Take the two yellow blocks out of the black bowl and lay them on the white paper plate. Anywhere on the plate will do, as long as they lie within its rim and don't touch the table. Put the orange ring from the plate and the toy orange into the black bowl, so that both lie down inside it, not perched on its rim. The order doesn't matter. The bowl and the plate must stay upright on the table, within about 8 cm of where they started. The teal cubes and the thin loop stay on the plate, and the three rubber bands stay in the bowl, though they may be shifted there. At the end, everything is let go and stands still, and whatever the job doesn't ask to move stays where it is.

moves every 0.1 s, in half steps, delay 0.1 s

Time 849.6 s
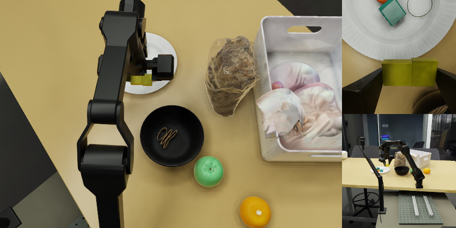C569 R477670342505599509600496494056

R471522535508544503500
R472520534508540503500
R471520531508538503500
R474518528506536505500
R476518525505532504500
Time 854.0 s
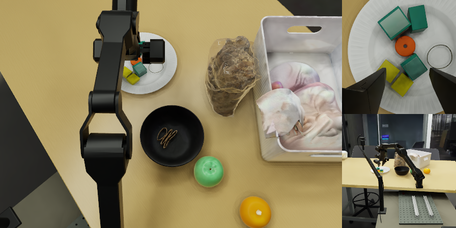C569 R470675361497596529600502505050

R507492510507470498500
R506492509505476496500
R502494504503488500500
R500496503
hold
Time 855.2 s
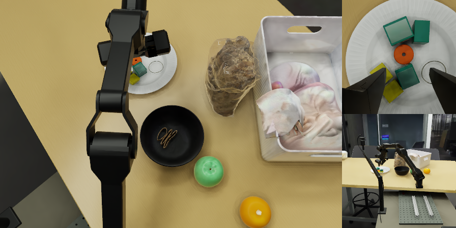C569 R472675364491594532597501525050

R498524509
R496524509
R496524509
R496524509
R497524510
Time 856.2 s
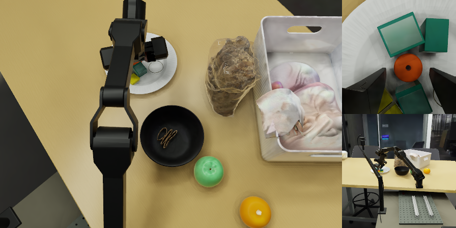C569 R470688369490594532597501525050

R499514504
R499508504
R499504502500498500478
R502500501500500500478
R500500500500500500489
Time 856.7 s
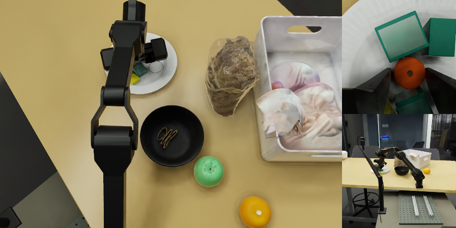C569 R470690370490594532597501525036

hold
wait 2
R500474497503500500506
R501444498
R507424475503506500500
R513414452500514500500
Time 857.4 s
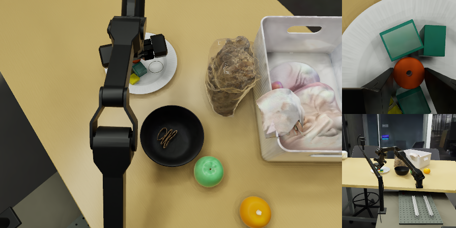C569 R470683369490594533597501525033

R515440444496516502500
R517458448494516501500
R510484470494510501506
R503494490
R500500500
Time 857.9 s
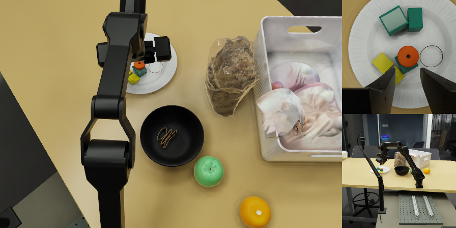C569 R473671359494595532599502514028

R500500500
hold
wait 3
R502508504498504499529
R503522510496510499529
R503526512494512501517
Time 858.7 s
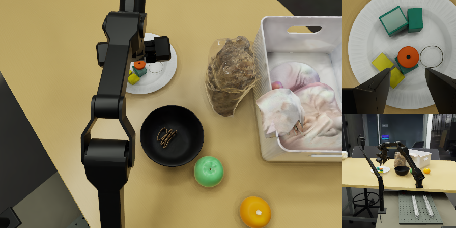C569 R473672359495595531599501513050

R503524512494510498500
R503526510496506499500
R500526510498504499500
R500528510
R500528507
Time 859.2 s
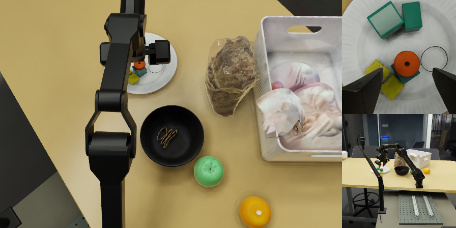C569 R474679362498596528600501506057

R500524507
R500522507
R499516504
R500510503
R499504502500500500471
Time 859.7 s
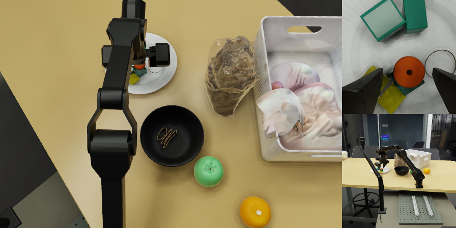C569 R474684363497596528600501506057

R500500500500500500471
R499498502500500500485
hold
hold
hold
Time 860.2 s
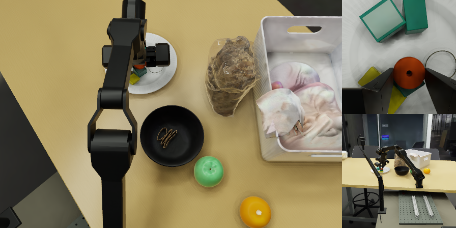C569 R474685363498596528600501506033

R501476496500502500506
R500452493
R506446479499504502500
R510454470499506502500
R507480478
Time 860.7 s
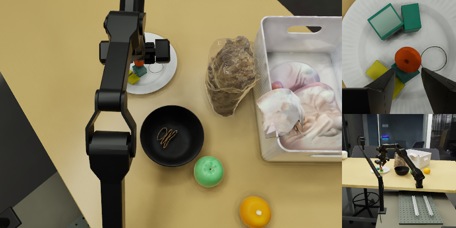C569 R474676361498596527600501504027

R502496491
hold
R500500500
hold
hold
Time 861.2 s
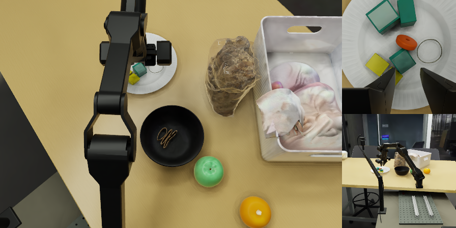C569 R475675359498596527600501503029

hold
hold
R501504508503512500521
R500512517506522499521
R499516522506528499511
R497518520504528501500
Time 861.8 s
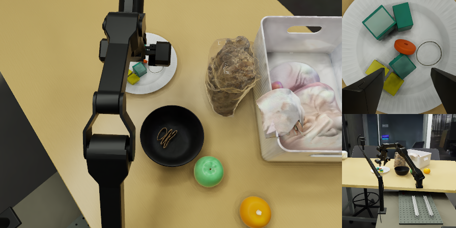C569 R475676361501596529600501493052

R497516520506530499500
R497516520507528500500
R500512513504518501500
R500512510503512500500
R503512512501512498500
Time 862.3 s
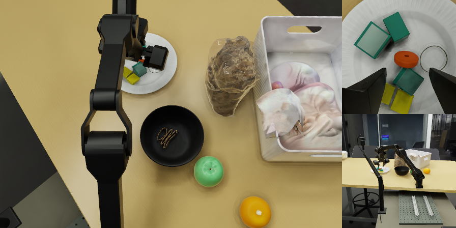C569 R474680364508594532596501472050

R499510512503512500500
R498512509502506501500
R501514506
R502512507
R502514504
